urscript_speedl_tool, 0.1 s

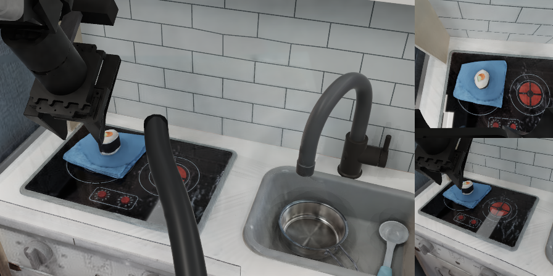R -172 410 552, 13 86 50, 97 -1 -24, 52. Camera 570, 0 60 80, 100 0 0

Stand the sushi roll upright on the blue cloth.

speedl(in_tool([-0.008, 0.003, 0.000, 0.00, 0.00, 0.00]), a=5)
rq_move(78)
